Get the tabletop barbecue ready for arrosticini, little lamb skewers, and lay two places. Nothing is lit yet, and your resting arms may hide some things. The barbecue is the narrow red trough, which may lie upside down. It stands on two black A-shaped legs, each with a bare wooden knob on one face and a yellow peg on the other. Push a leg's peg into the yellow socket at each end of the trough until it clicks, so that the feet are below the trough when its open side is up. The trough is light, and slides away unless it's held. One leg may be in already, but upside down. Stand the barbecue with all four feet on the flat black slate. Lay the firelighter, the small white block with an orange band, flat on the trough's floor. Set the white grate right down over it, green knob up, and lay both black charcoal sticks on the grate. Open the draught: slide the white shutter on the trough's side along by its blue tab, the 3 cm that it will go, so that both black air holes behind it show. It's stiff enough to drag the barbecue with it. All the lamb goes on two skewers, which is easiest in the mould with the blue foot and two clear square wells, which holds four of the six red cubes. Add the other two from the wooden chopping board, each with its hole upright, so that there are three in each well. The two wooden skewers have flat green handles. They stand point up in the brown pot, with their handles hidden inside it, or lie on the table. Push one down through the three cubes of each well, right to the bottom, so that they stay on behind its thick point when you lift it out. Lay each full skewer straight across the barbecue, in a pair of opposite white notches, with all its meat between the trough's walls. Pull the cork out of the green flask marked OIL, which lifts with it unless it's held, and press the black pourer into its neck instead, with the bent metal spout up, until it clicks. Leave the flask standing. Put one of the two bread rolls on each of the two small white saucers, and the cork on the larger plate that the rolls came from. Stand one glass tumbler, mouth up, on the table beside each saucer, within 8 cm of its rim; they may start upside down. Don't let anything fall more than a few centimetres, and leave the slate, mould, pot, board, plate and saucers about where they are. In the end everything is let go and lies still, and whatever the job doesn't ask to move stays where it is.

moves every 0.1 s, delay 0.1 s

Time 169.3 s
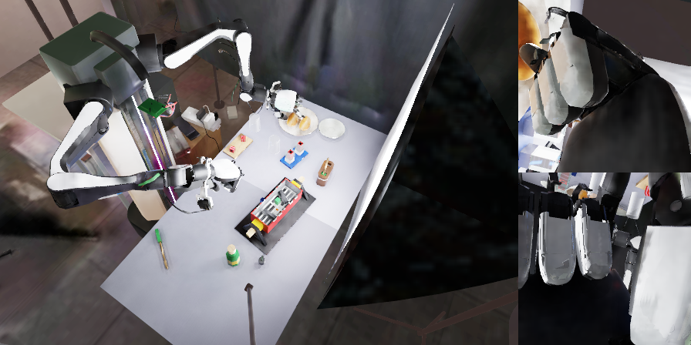C555 R470749412479591536412498453019 L544776521527589464587461469056

hold
L499501500500500500460
L499501500500500500460
L500500500500500500460
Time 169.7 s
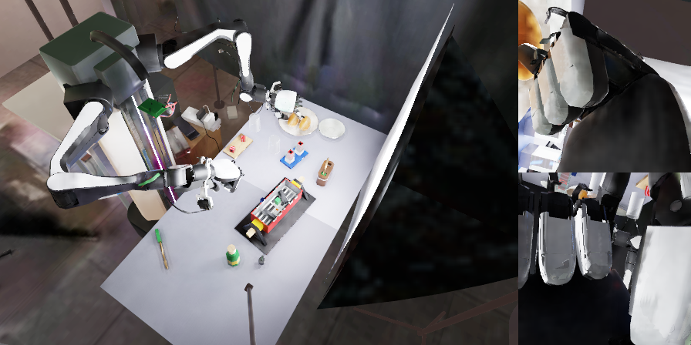C555 R470749412479591536412498453019 L543776521526590464587462469044

L502497501500500499465
L502497501500500499465
L502498500500500499465
L501498500
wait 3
L500484500
L500469500
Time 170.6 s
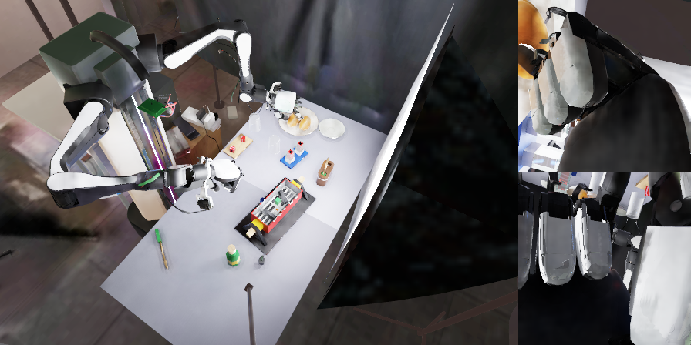C555 R470749412479591536412498453019 L543777521525590464588463469039

L511457499500495498490
L523452497500490497490
L532466493498488497490
L538480492498488497490
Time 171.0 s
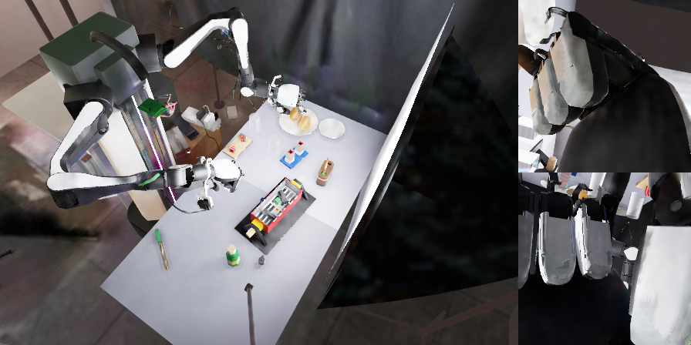C555 R470749412479591536412498453019 L546764520528590467590463476039

L539492491498488498490
L523499492497493500490
L523505491497492500490
L530509492499489500490
